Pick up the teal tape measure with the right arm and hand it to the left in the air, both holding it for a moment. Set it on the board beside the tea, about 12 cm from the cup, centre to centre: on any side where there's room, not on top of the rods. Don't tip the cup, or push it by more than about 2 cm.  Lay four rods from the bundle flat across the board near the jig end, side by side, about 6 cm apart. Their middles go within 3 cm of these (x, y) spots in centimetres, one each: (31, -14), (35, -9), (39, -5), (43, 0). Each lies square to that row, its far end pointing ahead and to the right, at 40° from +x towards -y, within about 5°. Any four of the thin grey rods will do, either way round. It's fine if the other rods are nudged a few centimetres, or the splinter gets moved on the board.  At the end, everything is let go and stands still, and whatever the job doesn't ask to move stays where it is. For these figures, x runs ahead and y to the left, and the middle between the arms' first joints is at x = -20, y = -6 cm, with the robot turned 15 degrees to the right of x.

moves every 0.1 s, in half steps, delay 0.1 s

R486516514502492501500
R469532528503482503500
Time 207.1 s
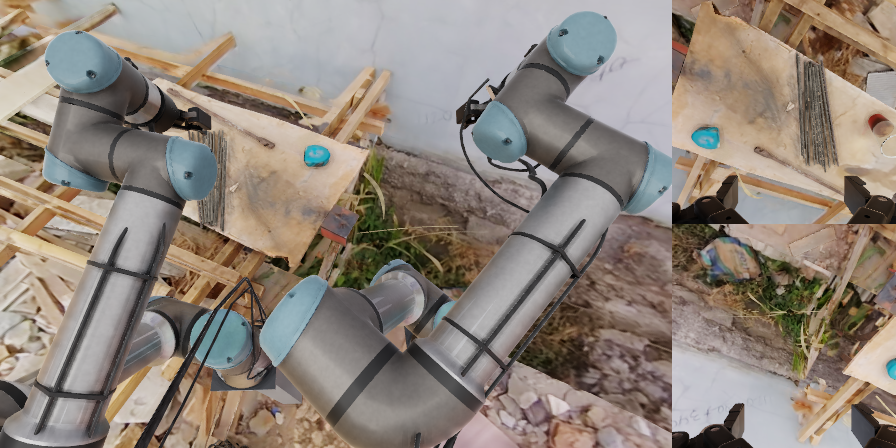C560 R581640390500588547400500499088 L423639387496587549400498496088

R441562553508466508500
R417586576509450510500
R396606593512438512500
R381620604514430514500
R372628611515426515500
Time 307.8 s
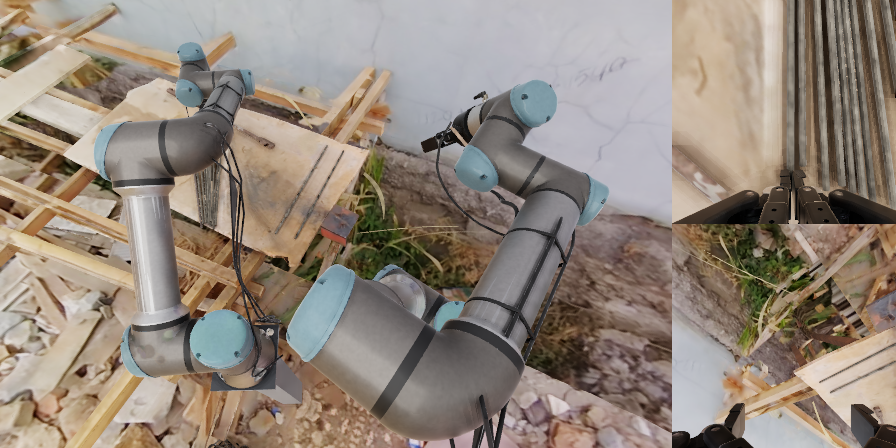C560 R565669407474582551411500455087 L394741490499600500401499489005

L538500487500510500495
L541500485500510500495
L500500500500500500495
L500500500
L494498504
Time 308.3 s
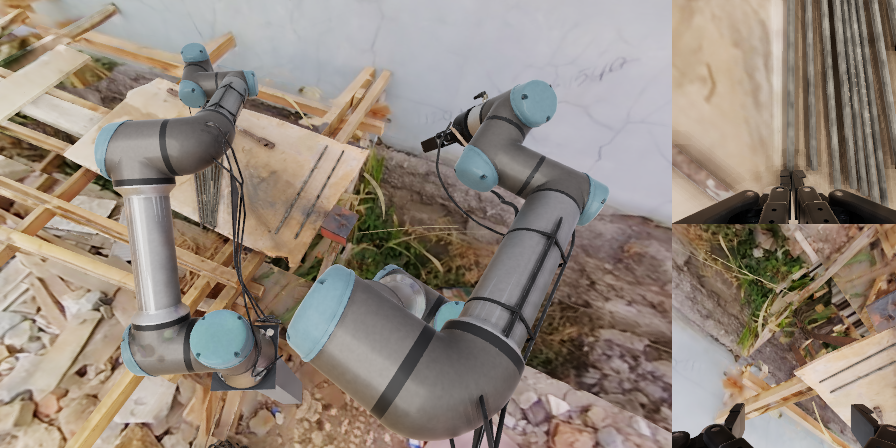C560 R565669407474582551411500455087 L397741490499600500400499491005

L485498509
L486498507
L491498505
L495500502
hold
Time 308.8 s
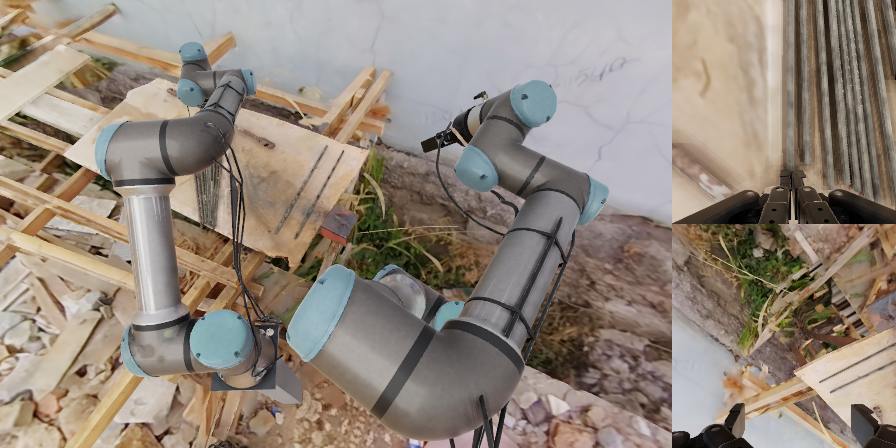C560 R565669407474582551411500455087 L395741491499600500400499490005

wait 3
L502496501
L502494501
L510494498
L519494495500504500495
L528496490
L533494488500506500495
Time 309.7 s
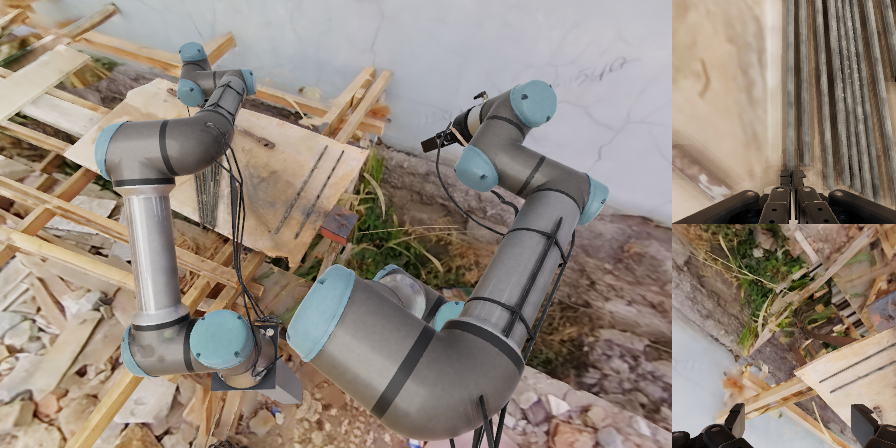C560 R565669407474582551411500455087 L396741490499600500400499491005

L535496484500508500496
L533496483500508500496
L525496487
L516496492
L510496496
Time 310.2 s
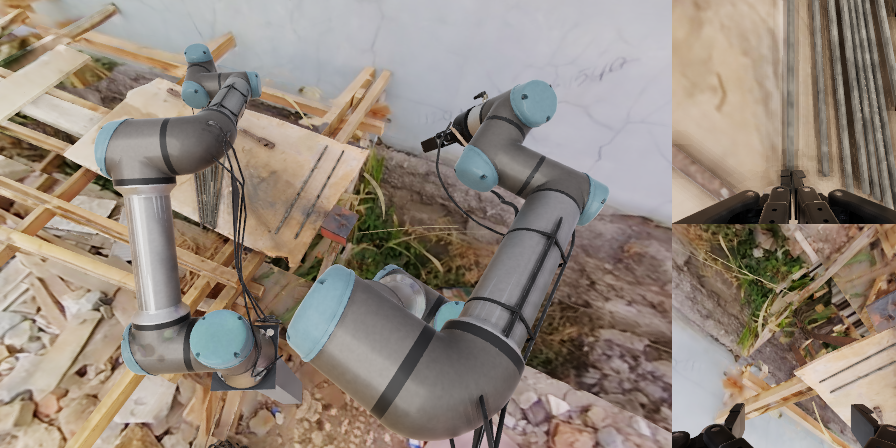C560 R565669407474582551411500455087 L400741488499600499400499495004

L507496499
L504496500500500500514
L504496500500500500512
L503496499500500500512
L502496501500500500512
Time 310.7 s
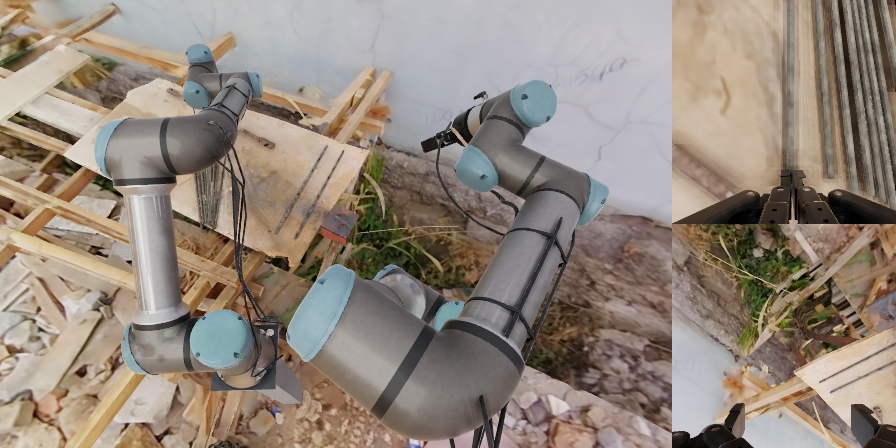C560 R565669407474582551411500455087 L401741488499600500400499495007

L501484481500500500509
L502472464
L505472415
L506478375
L508486334
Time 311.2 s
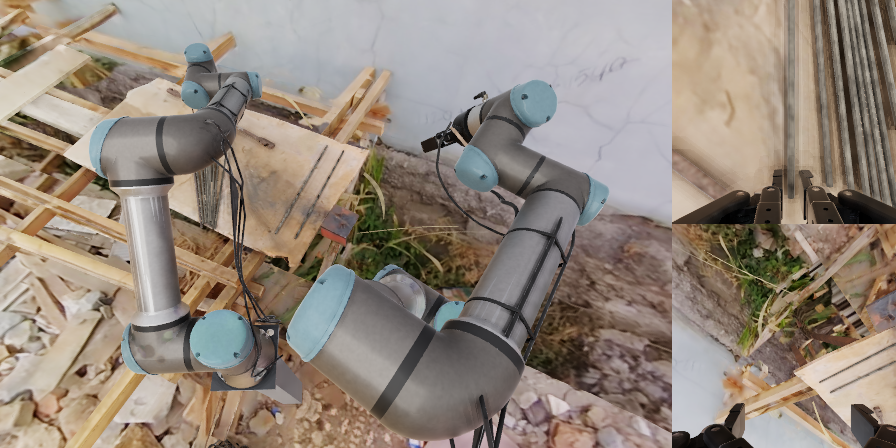C560 R565669407474582551411500455087 L402738482499600499400499495017

L511494307
L512498299
L513502297
L510510329
L508516360
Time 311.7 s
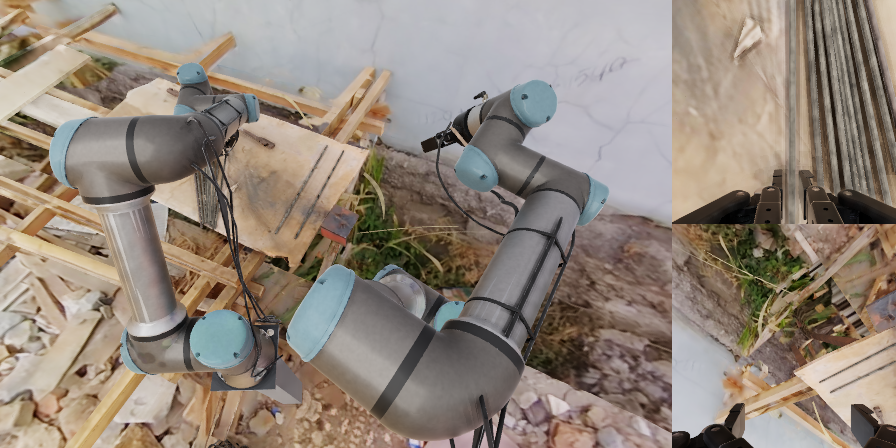C560 R565669407474582551411500455087 L403737453499600499400499495017

L504514406
L502512442
L500506470
L500504485
L500502494
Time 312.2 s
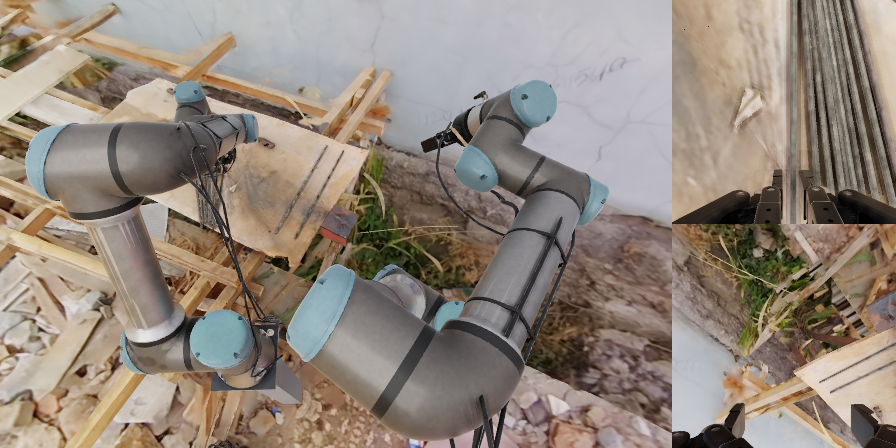C560 R565669407474582551411500455087 L404738442499600499400499495017

hold
hold
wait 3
L497510501
L496518500
L496524500
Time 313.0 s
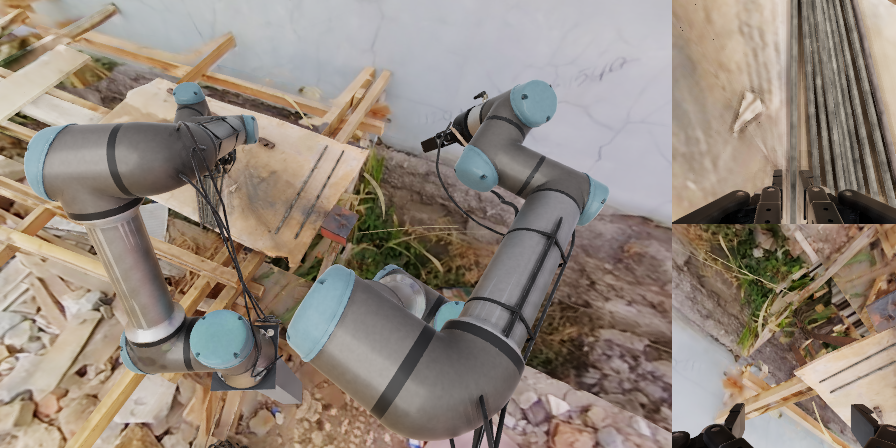C560 R565669407474582551411500455087 L404738442499600500400499495017

L496528500
L496522498
L496516498
L498510499
L499508497
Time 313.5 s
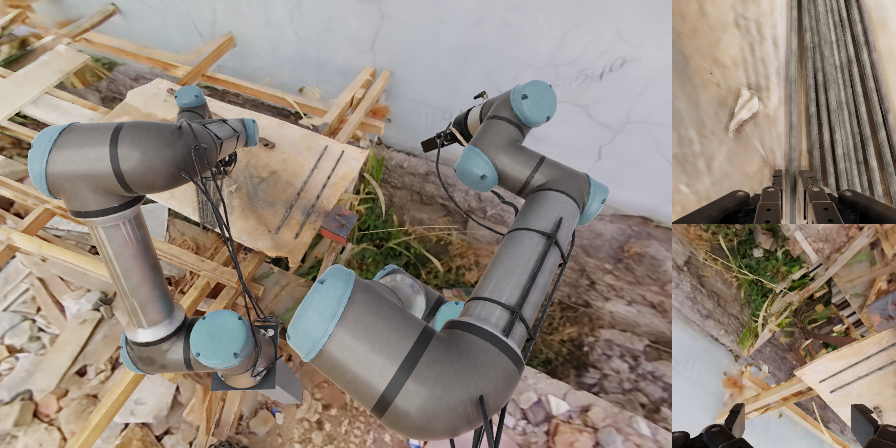C560 R565669407474582551411500455087 L404741442499600500400499495017

L499506497500500500484
L499504497500500500484
L498502499500500500484
hold
L500500500500500500490
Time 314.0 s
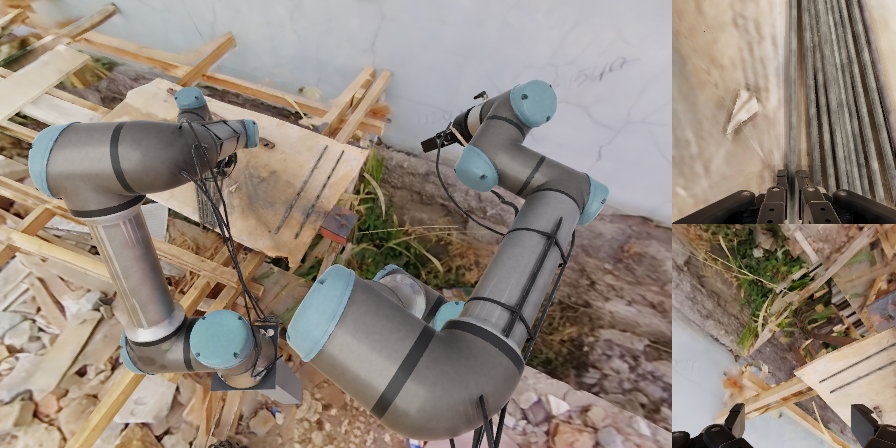C560 R565669407474582551411500455087 L404742442499600500400499495005

L500500500500500500495
L508494501500500500495
L517488501500500500495
L532476502
L545466501
L544448503
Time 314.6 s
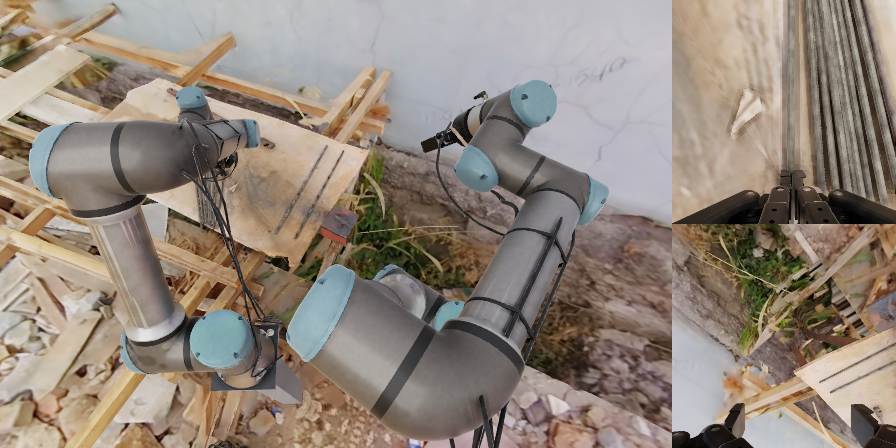C560 R565669407474582551411500455087 L406741442499600500400499495005

L542438502
L532446502
L522458505
L514474504
L507484503
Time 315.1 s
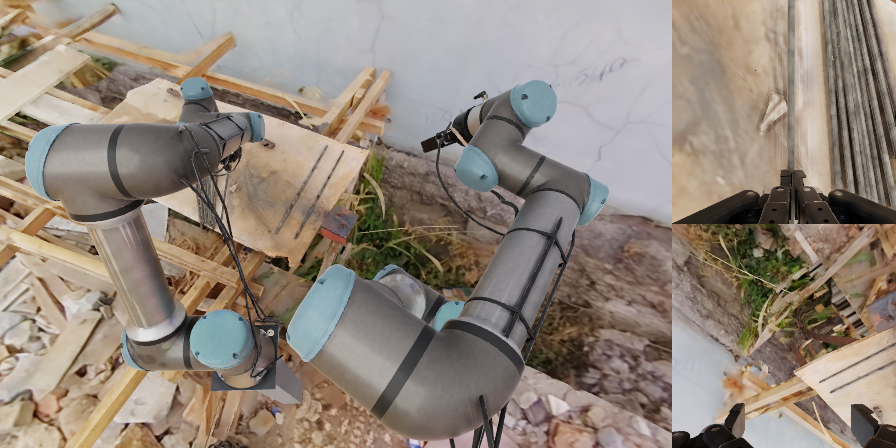C560 R565669407474582551411500455087 L411734442499600499400499495005

L506490502
L504492502
L504494502
L502496501
hold
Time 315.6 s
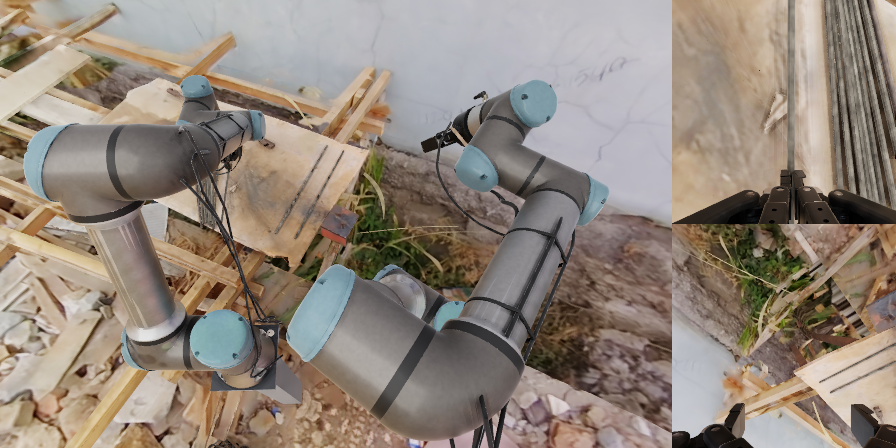C560 R565669407474582551411500455087 L411733442499600500400499495005

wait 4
L520500498500506500495
L541500495500510500495
L584500491500522500495
L618500488500530500495
L649500486500538500495
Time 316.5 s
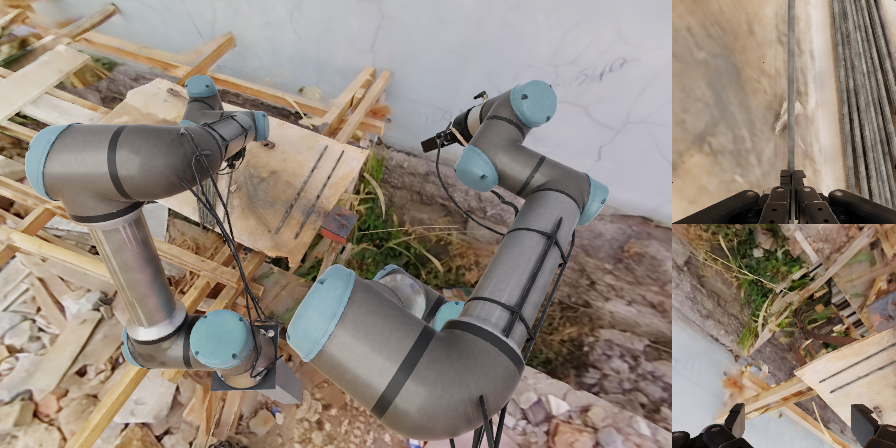C560 R565669407474582551411500455087 L417733441499600500400499501005

L670498482500544500495
L683498481500548500495
L690498479500550500495
L686502480500550500495
L682506480500548500495
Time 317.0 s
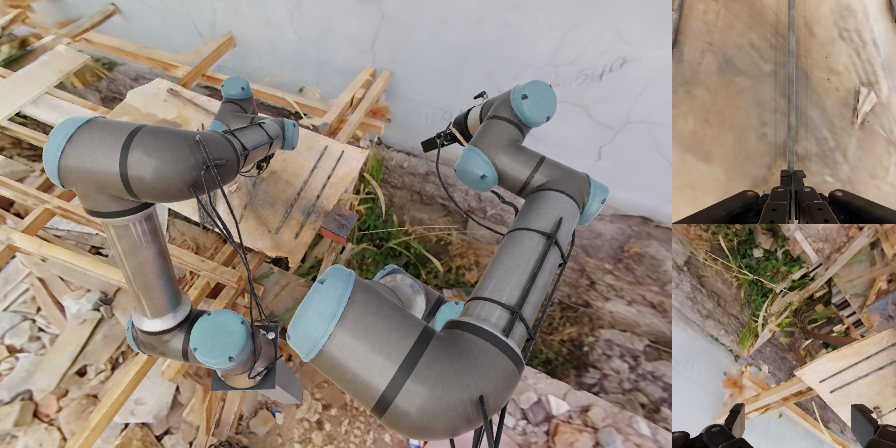C560 R565669407474582551411500455087 L441733439499600500402499522005

L641528483500538500495
L603550486500528500495
L562558491500516500495
L534560492497508501495
L517546496
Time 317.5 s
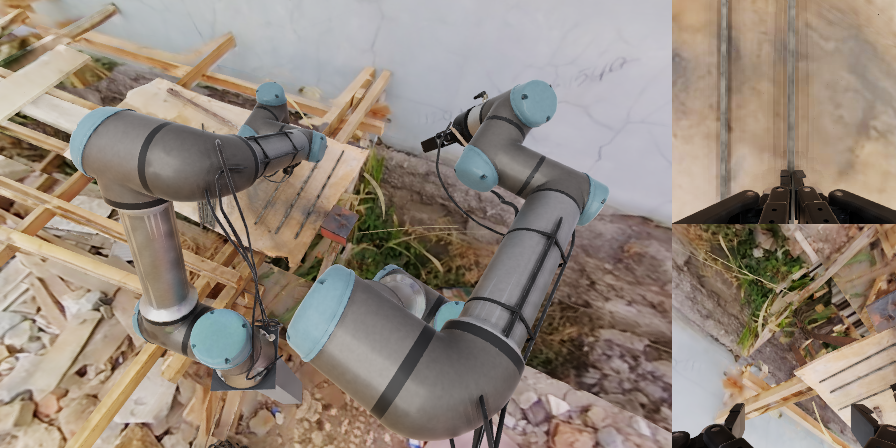C560 R565669407474582551411500455087 L461738437500600501408499539005

L508530497
L503518497
L501510498
L501508498
L499506497
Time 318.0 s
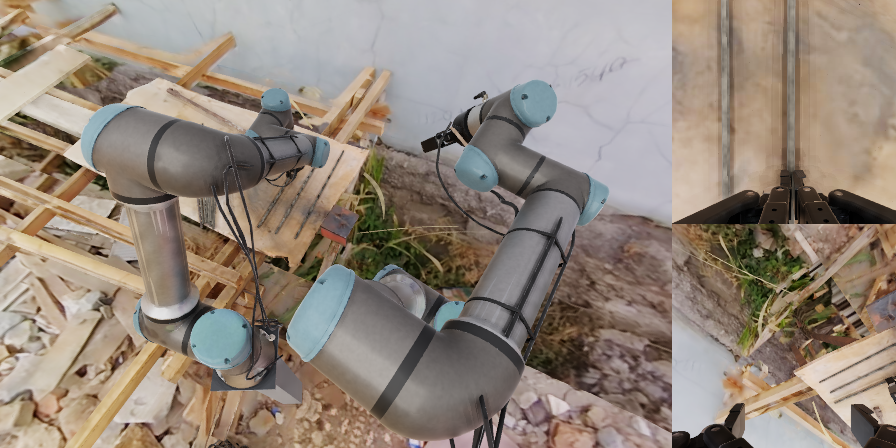C560 R565669407474582551411500455087 L462741437499600500408499540005

L499504497
hold
hold
hold
hold
L499500502503502499514
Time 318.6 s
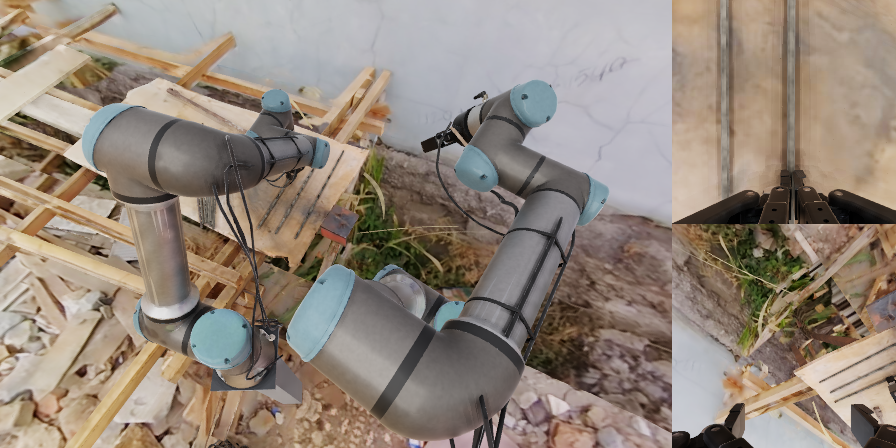C560 R565669407474582551411500455087 L462741437499600499408499540005

L499500502503502499512
L499500502501502498512
L499498502500500500512
L499476502500500500509
L500454500
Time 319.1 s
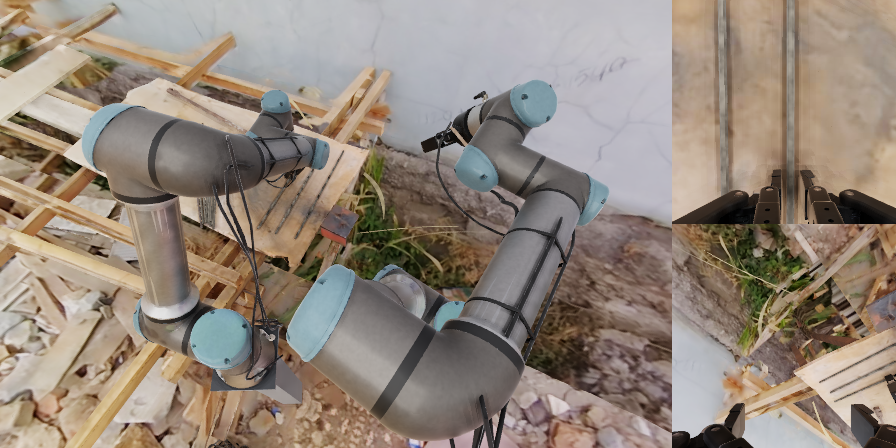C560 R565669407474582551411500455087 L462742437499600500409500541017

L471440523500492500500
L439436542500484500500
L401452567500476500500
L373468586500468500500
L353484599500464500500
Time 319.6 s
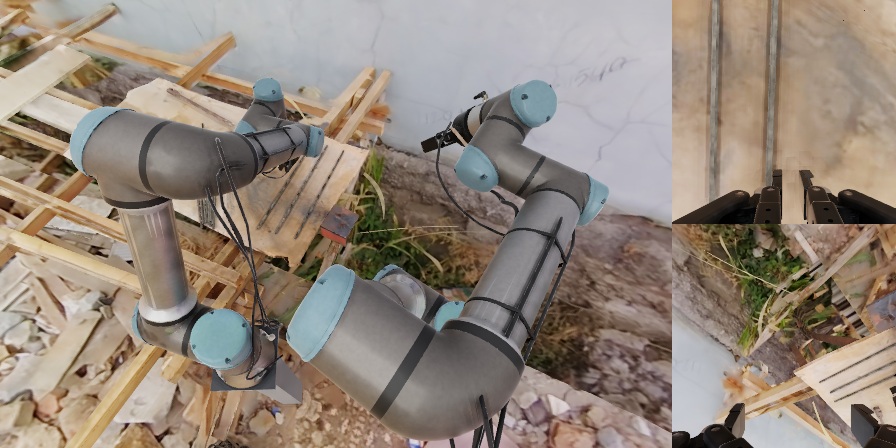C560 R565669407474582551411500455087 L454733442500600500406499534017

L342496605500462500500
L336500609500462500500
L331504610500460500500
L331504610500460500500
L330506612500460500500
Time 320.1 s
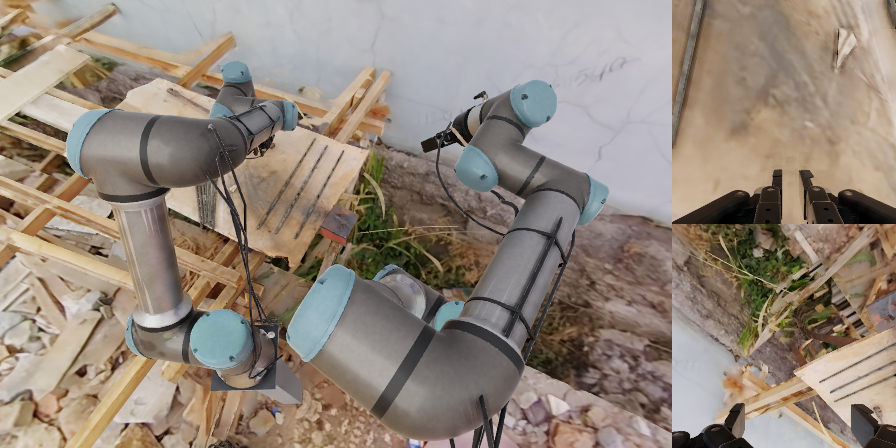C560 R565669407474582551411500455087 L430733459500600500401499515017

L330506612500460500500
L330506612500460500500
L338514604498464499500
L346520599498466499500
L378530579498474499500
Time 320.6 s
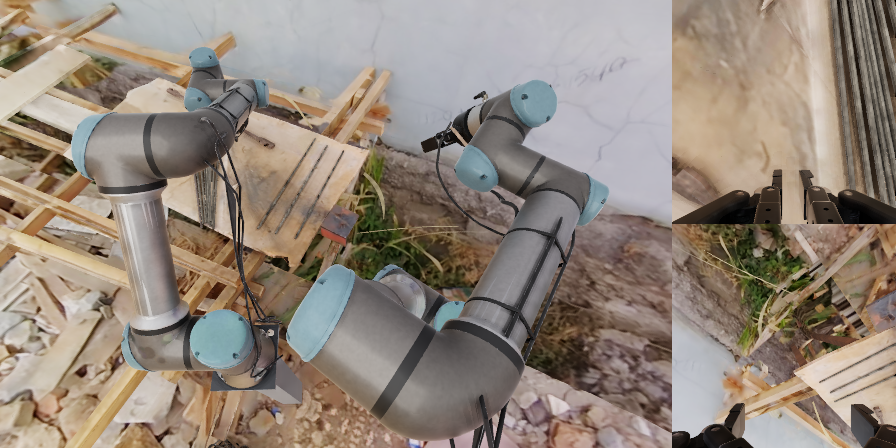C560 R565669407474582551411500455087 L405734476500600500400500495017

L405538562498482499500
L440532540500490500500
L464524524
L482516512
L491510505
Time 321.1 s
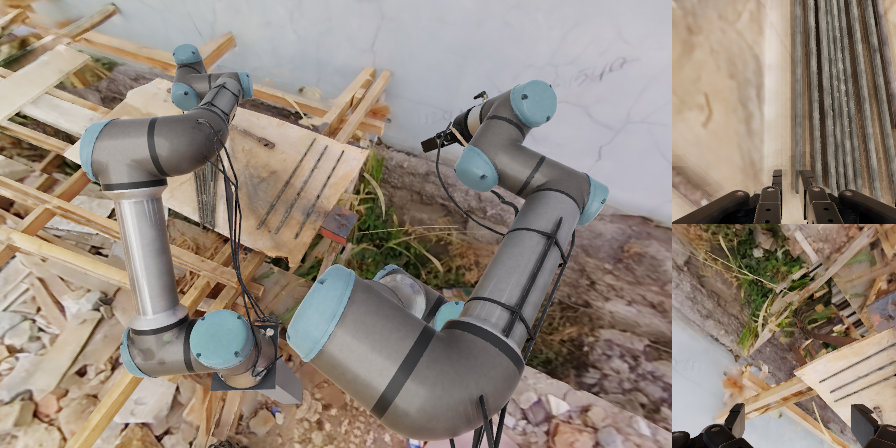C560 R565669407474582551411500455087 L394738483500600500401500488017

L495506502
L497504501
hold
hold
hold
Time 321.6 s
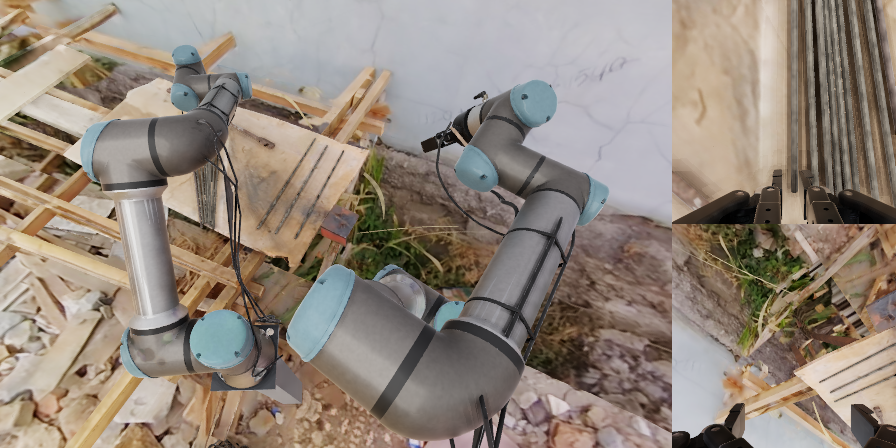C560 R565669407474582551411500455087 L394738483500600500401500488017

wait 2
L500508500
L498516499
L498520499
L498522499
L499518497
L501512498
L501508498
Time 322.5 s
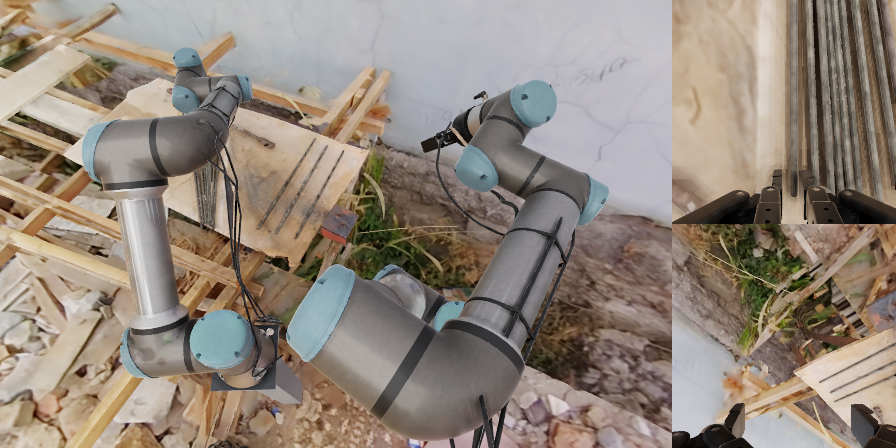C560 R565669407474582551411500455087 L393741483500600500401500488017

L501506498
L500504500500500500483
L500502500500500500483
L500502500500500500483
hold
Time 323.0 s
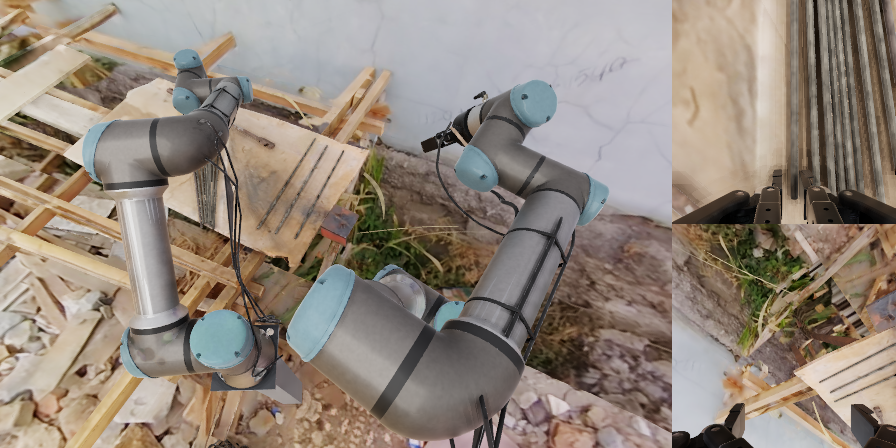C560 R565669407474582551411500455087 L393742483500600500401500488011

L500500500500500500490
L500500500500500500494
L500496500500500500494
L500492500500500500494
L513492501500504500494
L523492501498506499494
L533492503498510499494
L540492503500512500494
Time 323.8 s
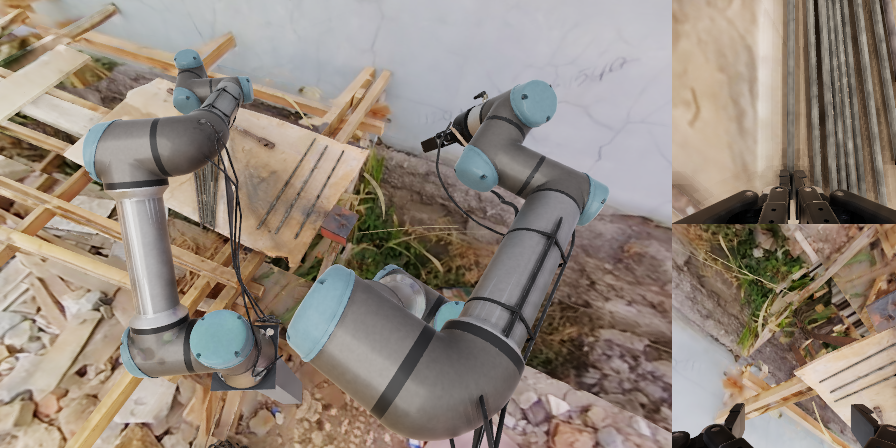C560 R565669407474582551411500455087 L395742483500600500401500489006

L533492505500510500494
L523492503500508500494
L514492504
L507494503
L504494502500502500514
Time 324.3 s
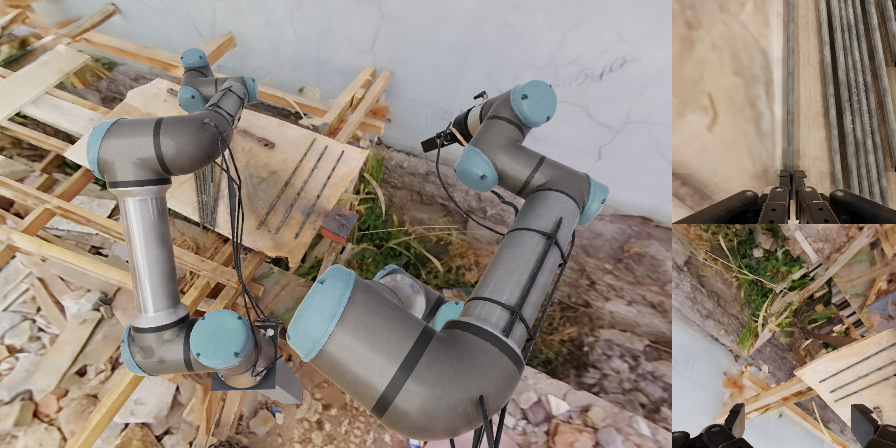C560 R565669407474582551411500455087 L398742484500600499400500493006

L503494503502500501511
L501494503502500501511
L501494503502500501511
L501480487502500501509
L501468470
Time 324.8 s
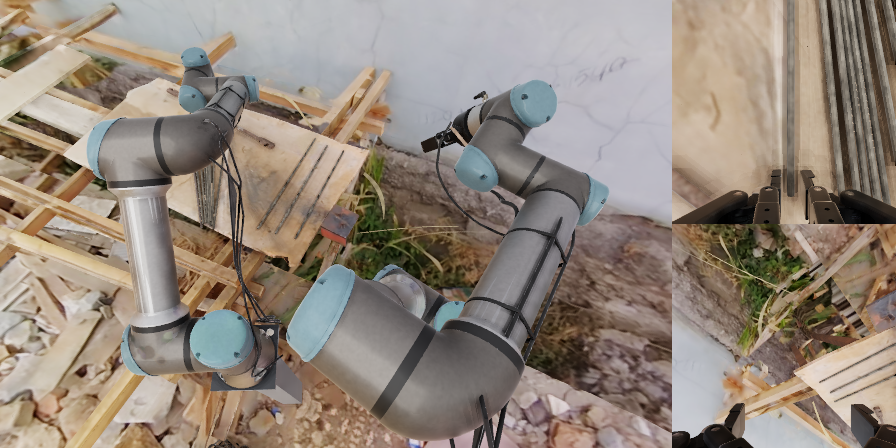C560 R565669407474582551411500455087 L399741484499600500400499494017

L504470424
L508476382
L509486342
L513494313
L512500304
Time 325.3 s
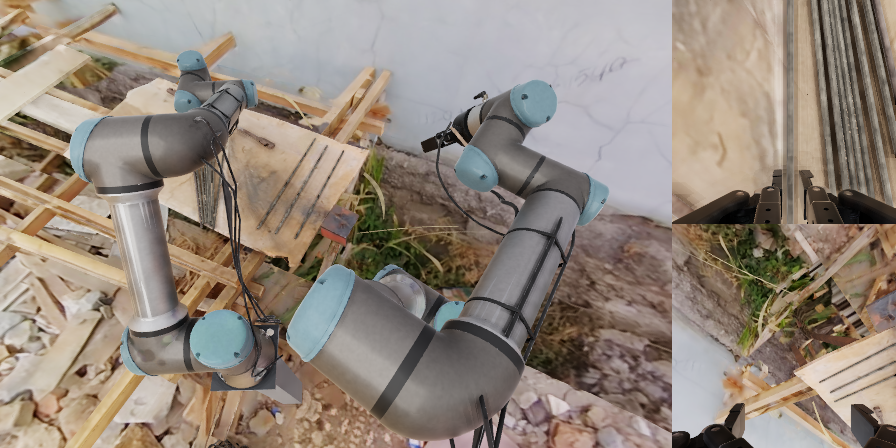C560 R565669407474582551411500455087 L400736469499600500400499494017

L512502304
L511508333
L509514363
L506514407
L504512443
